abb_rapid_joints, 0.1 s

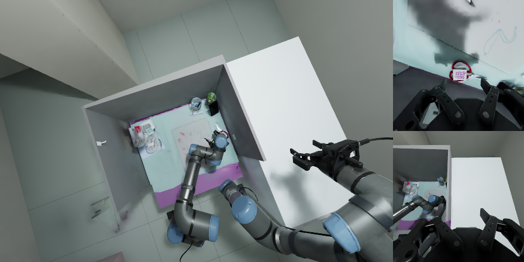R joints 23 -88 27 -42 -64 -64, 368 -485 724, 48 -2 -88, -1 -100 2, 87. L joints -126 -126 -82 -52 84 -150, 510 -306 89, 8 -19 -98, 92 40 0, 88. Camera 516 -109 1331, 9 -2 -100, -35 -93 -1
T_ROB_R: MoveAbsJ [23.4,-88.4,27.5,-42.0,-63.9,-64.4], vmax, fine, tool0;
T_ROB_R: g_MoveTo 87.5;
T_ROB_L: MoveAbsJ [-125.6,-125.8,-81.7,-52.3,83.8,-150.4], vmax, fine, tool0;
T_ROB_L: g_MoveTo 87.6;

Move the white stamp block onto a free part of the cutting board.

T_ROB_L: MoveAbsJ [-125.9,-126.7,-81.5,-51.7,83.8,-150.7], vmax, fine, tool0;
T_ROB_L: g_MoveTo 72.2;
